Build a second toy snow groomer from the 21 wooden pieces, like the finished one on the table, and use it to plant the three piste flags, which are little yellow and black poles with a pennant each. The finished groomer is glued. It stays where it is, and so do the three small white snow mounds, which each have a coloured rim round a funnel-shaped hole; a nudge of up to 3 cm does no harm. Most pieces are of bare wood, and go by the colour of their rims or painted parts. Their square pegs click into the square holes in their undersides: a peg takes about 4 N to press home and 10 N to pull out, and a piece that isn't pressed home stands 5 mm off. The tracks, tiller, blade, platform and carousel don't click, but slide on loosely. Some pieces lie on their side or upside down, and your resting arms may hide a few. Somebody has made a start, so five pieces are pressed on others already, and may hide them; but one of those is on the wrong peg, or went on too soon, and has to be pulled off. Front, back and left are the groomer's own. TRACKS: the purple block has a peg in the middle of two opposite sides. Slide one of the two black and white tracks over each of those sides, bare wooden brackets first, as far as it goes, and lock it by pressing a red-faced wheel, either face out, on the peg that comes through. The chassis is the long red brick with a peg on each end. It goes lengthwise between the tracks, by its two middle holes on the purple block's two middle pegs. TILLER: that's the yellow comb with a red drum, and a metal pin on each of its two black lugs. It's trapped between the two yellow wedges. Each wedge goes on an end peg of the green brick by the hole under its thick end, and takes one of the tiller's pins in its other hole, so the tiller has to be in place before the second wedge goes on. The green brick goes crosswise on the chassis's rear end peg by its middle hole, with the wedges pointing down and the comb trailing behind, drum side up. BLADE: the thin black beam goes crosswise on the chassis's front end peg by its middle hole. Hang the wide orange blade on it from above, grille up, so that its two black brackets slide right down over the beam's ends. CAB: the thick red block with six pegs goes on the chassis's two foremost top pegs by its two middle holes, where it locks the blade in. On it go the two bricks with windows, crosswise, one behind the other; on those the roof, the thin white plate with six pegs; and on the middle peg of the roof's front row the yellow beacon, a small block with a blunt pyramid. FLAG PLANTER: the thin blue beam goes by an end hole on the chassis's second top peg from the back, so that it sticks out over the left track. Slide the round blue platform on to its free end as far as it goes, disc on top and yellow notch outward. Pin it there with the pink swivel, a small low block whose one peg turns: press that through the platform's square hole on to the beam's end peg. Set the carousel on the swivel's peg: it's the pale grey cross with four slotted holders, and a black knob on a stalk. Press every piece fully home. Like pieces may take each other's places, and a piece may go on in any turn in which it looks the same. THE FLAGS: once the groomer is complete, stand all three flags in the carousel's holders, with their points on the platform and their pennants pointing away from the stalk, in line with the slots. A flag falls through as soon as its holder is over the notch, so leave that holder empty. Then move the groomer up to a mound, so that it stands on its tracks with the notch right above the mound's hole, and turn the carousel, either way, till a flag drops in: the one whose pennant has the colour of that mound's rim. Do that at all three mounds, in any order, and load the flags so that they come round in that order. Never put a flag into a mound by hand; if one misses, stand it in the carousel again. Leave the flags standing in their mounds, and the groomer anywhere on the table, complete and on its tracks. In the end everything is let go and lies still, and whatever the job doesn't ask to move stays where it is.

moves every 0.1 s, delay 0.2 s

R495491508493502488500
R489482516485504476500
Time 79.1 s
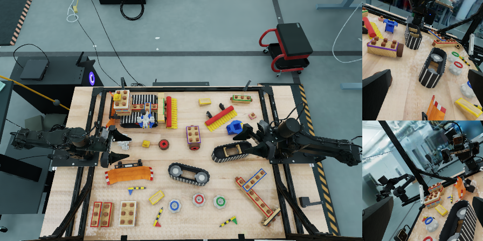C565 R558698314405488472471555578080 L450712318598521496503468405080

R482479521481507470500
R476485522482509468500
R470492522483510467500
R467497523484511467500
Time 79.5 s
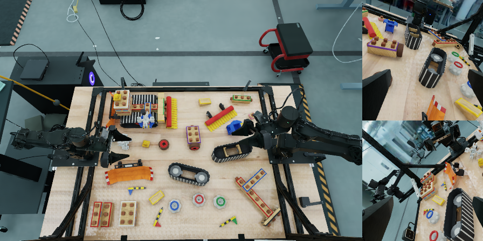C565 R553692320404514478496575566080 L450712318598521496503468405080

R465508523486512467500
R464514523488513466500
R464521523490513466500
R464527523491513466500
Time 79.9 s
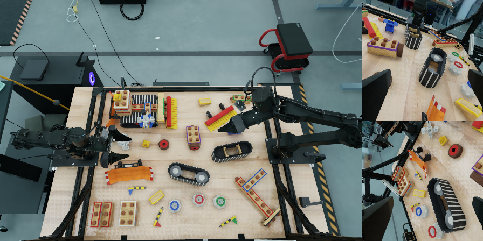C565 R537694331420559485549576542080 L450712318598521496503468405080

R467537521492512465500
R470542520494512465500
R476550518496512464500
R480554518497512465500
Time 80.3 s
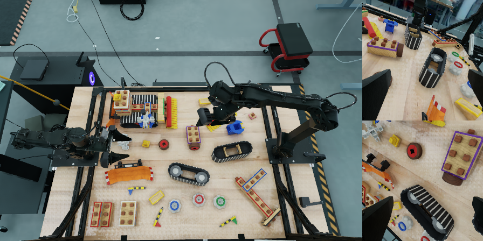C565 R523708340455588488585547523080 L450712318598521496503468405080

R488551513498510470500
R493545510499507476500
R498535506500505484500
R499528503500503490500
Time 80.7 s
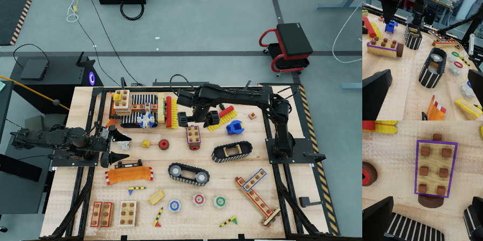C565 R518729346494599487599507509080 L450712318598521496503468405080

R500515502501501495500
R500504501
hold
hold
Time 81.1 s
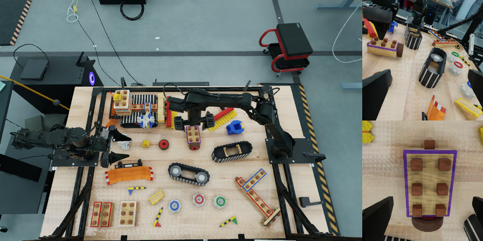C565 R518737347503599488600498506080 L450712318598521496503468405080

hold
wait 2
R498496510500500501500
R497491519500501502500
R497494521
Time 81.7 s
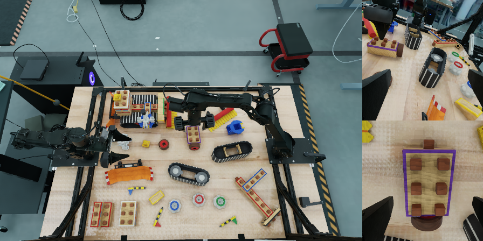C565 R518736347503599488600498506080 L450712318598521496503468405080

R499500518500500501500
R499502510
R500500503
hold
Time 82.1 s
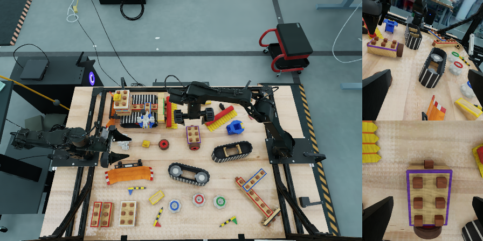C565 R517735355501599489600499506080 L450712317598521496503468405080

hold
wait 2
R501498491
R500495481501500501500
R501498479
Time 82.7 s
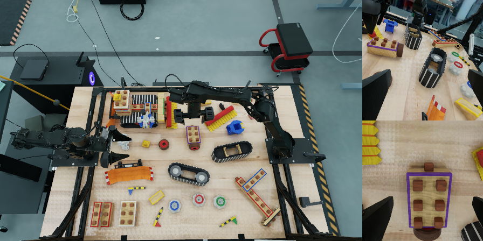C565 R517735354501599488600499506080 L450712318598521496503468405080

R501502482
R501503490
R501501497
R500500500
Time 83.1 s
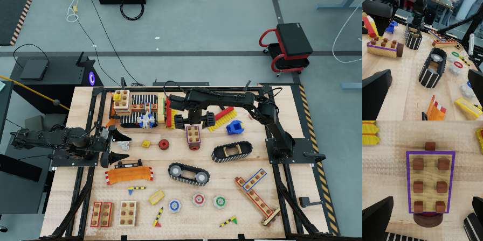C565 R518734347501599489600500506080 L450712318598521496503468405080

hold
hold
hold
hold
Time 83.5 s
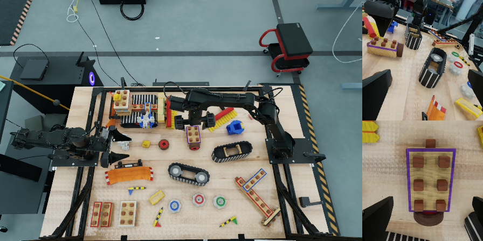C565 R518734346500599489600500506080 L450712317598521496503468405080

R500512500
R500523498500500501500
R500528498
R500527497
R499522498
R500519498
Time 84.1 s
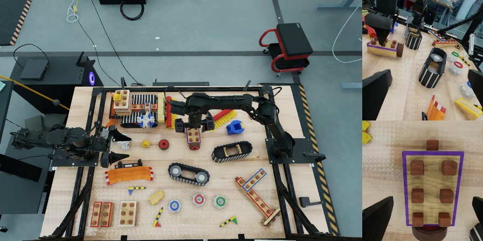C565 R518743346500599489600501506080 L450712317598521496503468405080

R500514499
R500511499
R500506499
R501502500
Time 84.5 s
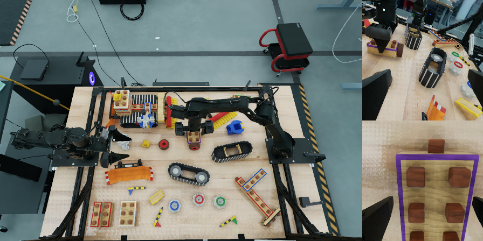C565 R517750345500599489600501506080 L450712317598521496503468405080

R500500500500500500460
R500500500500500500460
R500500500500500500460
R500500500500500500460
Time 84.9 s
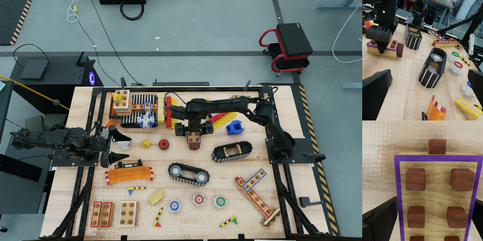C565 R518750345500599489600501506066 L450712317598521496503468405080

R500500500500500500460
R500500500500500500460
hold
hold
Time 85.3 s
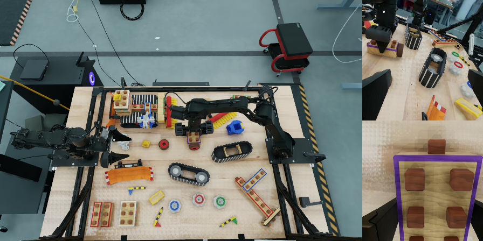C565 R518750345500599489600501506063 L450712317598521496503468405080

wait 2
R501492500 L496489507496494505491
R500484500 L492478515492487510491
R494475502502503504490 L494471523487478511494
R489469504503506507490 L498473526486474512500
R474468510506515515490 L503471527487470510500
R461468515509523523490 L507470527489468509500
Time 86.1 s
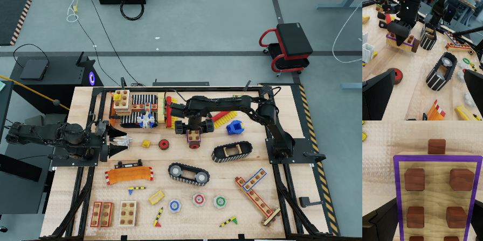C565 R516744345497600491600503504063 L448703324593534512527458413072

R457467516508527527490 L513467524493467505500
R458464515506527529490 L518465523495466502500
R462459514502526530490 L522469517499471499500
R465455513500526531490 L523473515502475497500
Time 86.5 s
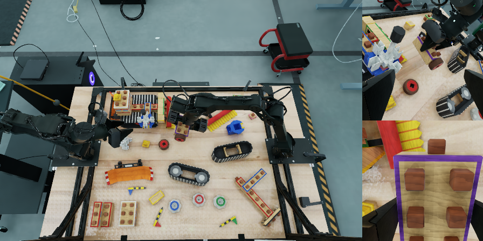C565 R502731351467594507591534476063 L452690334576547544564452440072

R469450511497524532490 L521485512503484498500
R473447510495523532490 L518493513502490498500
R478448509493519530490 L510499508501496499500
R480451509493516527490 L504499502
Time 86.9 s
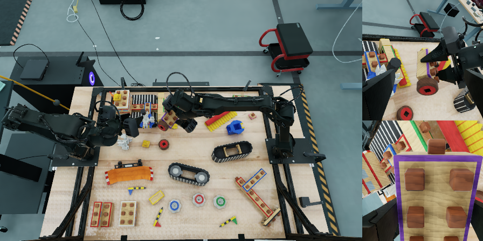C565 R488713356437573525556566449063 L461682339560545566579452461072

R483464508495511519490
R483473508497507513490
R490487505498503506490
R497496502
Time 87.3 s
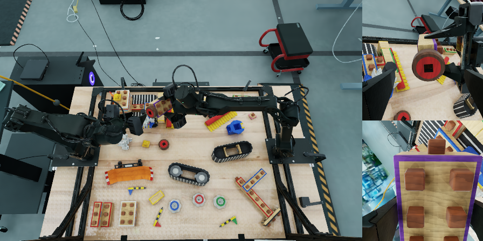C565 R480696360422551536519574436063 L463682340559544567579452462072

hold
hold
hold
L506506508500498499500
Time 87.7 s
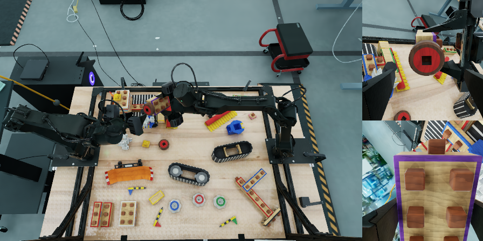C565 R479695360421550536518574435063 L463682341559544568579452462072

L513512516499497499500
L516514519
L515512517
L512511514
L511509513
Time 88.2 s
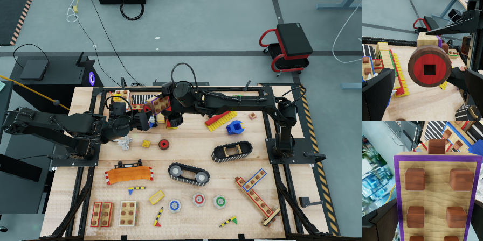C565 R479695360421550536518574435063 L468687347557544569580451465072

L508506510
L506505507
L503502503
hold
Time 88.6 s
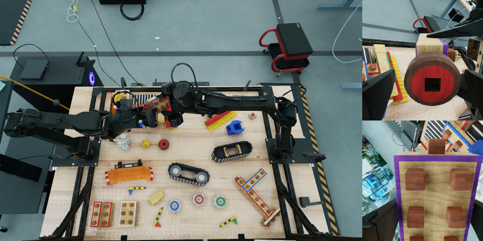C565 R479695360421550536518574435063 L471689351557544569580451465072

L500500499500500500460
L500500499500500500460
L501500499500500500460
L500500500500500500460
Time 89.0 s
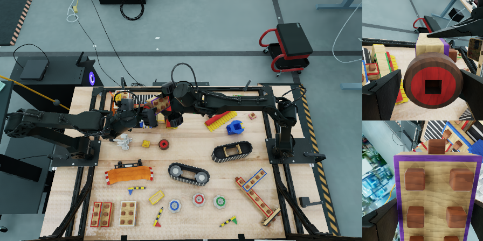C565 R479695360421550536518574435063 L472690351558544569580451465051

L500500500500500500460
L500500500500500500460
hold
hold
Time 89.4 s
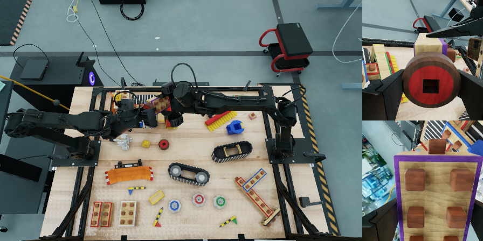C565 R479695360421550536518574435063 L472690351557544569580451465051

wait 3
R502501502 L499499498
R503503504 L497498497
R504505506 L496498496
R506505508 L496497496
R505504508 L496497496
R505504509 L495496496
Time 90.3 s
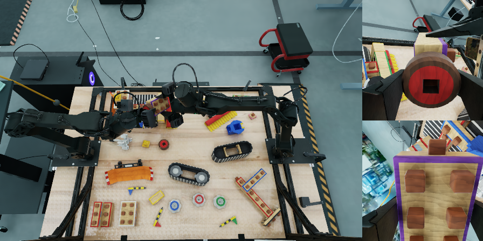C565 R479695359419549533518574435063 L471689350558544568579450465051

L496497496
L496496496
L498497497
L499499499
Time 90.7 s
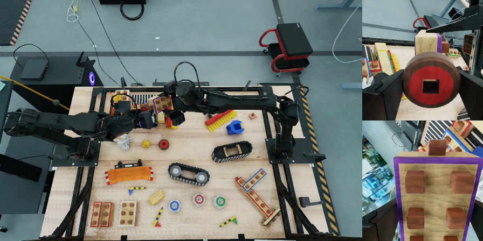C565 R481696363421550536518574435063 L469688348557544569580451465051

hold
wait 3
R504495510
R508487520
R510492538501500499490
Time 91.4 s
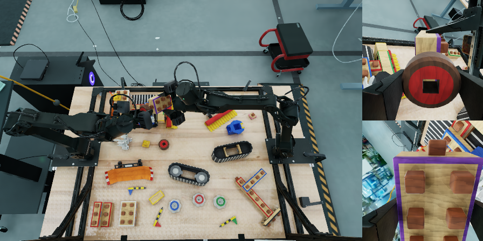C565 R481696363421550536518574435063 L469688348557544569580451465051

R509500549
R511506554 L511502493496502504490
R512507554 L521504486491504509490
R512505545 L532517482486505513490
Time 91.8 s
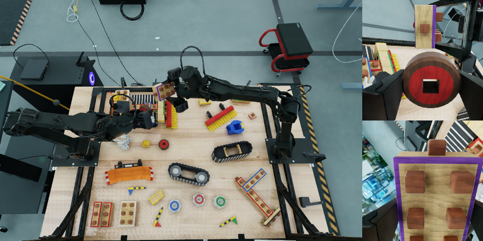C565 R486694382422551537518574435063 L470688348557546568581452465051

R511502538 L538531481483504515490
R509501529 L539542482481502516490
R507500524 L536546483481501516490
R503500512 L531550484480499517490
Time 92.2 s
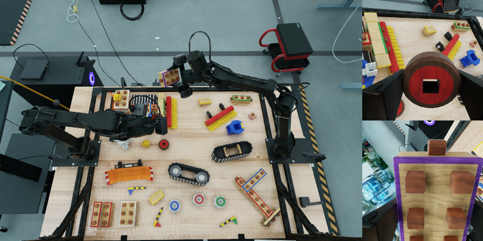C565 R491696398422550536518574435063 L484698340548570552588462471051

R501500504 L528551484480498516490
L523554484480496517490
L520555484480495517490
L514555484480493517490
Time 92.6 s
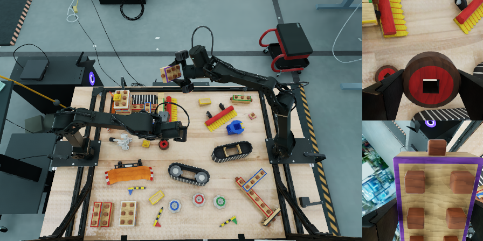C565 R492696401422551536518574435063 L495719333527591531596477482051

L511555484480493516490
L507549487484493513490
L505542490487494511490
L502532493492495508490
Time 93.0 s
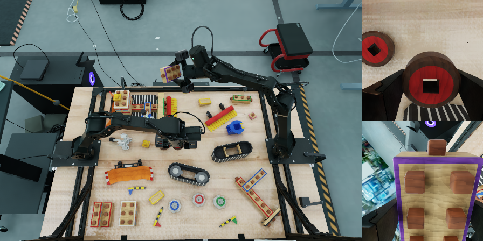C565 R491696401422551536518574435063 L499739328506599510600495494051

L501525495495497505490
L501513498498499502490
L501505500
hold
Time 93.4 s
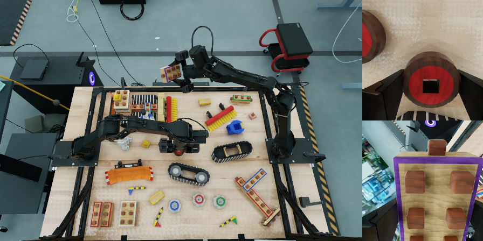C565 R491696401422551536518574435063 L500752325495600500600505500051

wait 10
L500503500
L500507499
L501508500
L501507500
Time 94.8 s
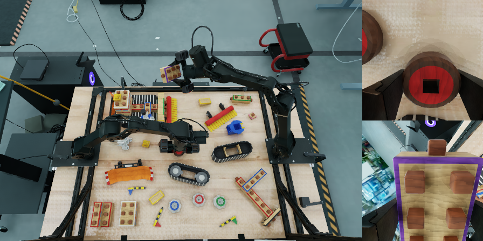C565 R491696401422551536518574435063 L500752325495600500600505500051

L501503500
hold
hold
hold
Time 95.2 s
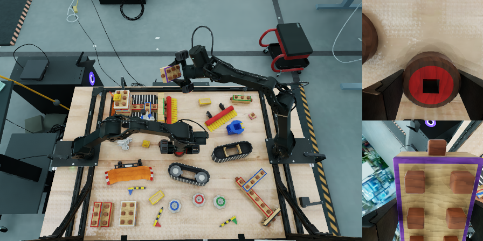C565 R491696401422551536518574435063 L500754325496600500600504500051

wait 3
L500501500500500500514
L500501500499500500508
L499501500500499500506
hold
hold
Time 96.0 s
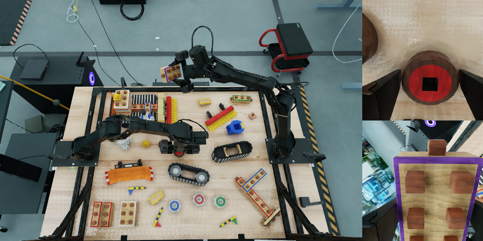C565 R491696401422551536518574435063 L500754325496600500600504500059

hold
L500492500
L500484500
L502473501
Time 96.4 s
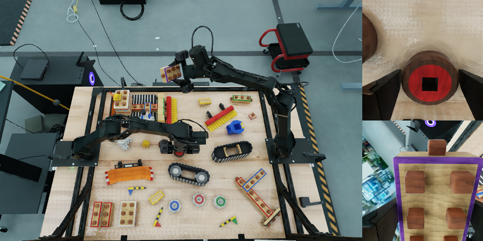C565 R491696401422551536518574435063 L500754325496600500600504501059

L502464501
L502474501
L501489500
L502497500
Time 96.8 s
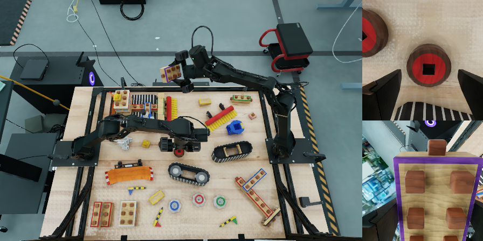C565 R491696401422551536518574435063 L500745325495600500600505501059

L502497500
L501497500
L501497501
hold
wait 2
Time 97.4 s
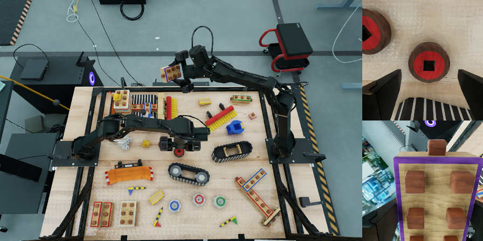C565 R491696401422551536518574435063 L500744325495600500600505501059

hold
L503489495500511498521
L504481489500523496521
L505480485500531494513
L506486484501534494500
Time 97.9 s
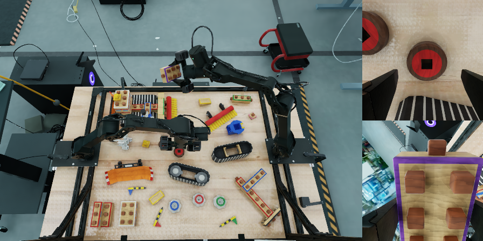C565 R491696401422551536518574435063 L501741324497600500600503492071

L506491482502535494500
L505491482502536494500
L505492482502535494500
L504492483503535494500
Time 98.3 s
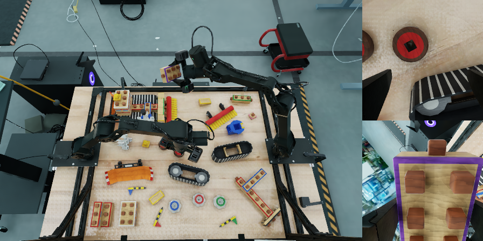C565 R491696401422551536518574435063 L503735316506600499581495442078

L504492482504535494500
L504492481504535494500
L504492481505535494500
L503494481505535494500
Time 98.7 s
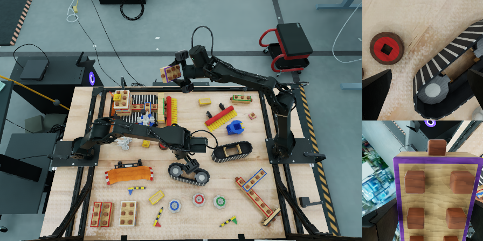C565 R491696401422551536518574435063 L505732309514599498544492411078

L503494482506535493500
L504495481506534493500
L505502483506529494500
L506508485505525495500
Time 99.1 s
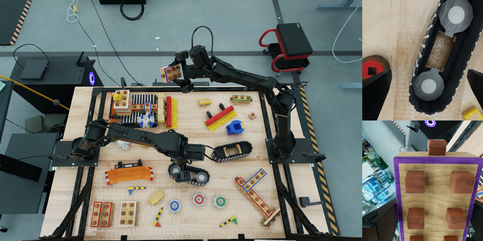C565 R491696401422551536518574435063 L506730303521598496502496400078

L503507493503513498500
L501503498501504500500
hold
hold
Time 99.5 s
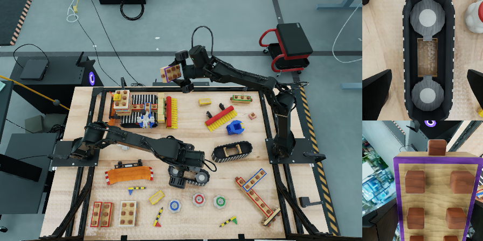C565 R491696401422551536518574435063 L508731298525597494474501403078

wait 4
L503511499
L506521499500500499500
L507527499
L507526498
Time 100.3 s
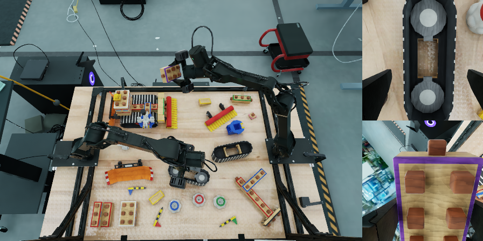C565 R491696401422551536518574435063 L509736298525597494475501403078

L506521499
L505518499
L504513500
L503510500
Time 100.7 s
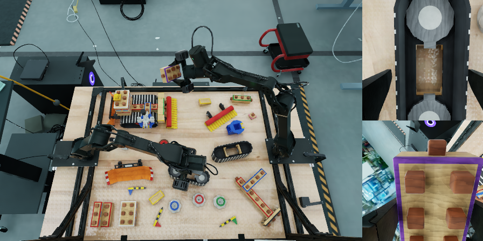C565 R491696401422551536518574435063 L511744297525597494474501403078

L501505500
hold
L500500500500500499460
L500500500500500499460
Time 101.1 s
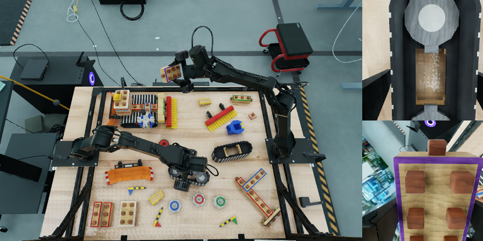C565 R491696401422551536518574435063 L512747297525597494474501403078

L500500500500500500460
L500500500500500500460
L500500500500500500460
hold
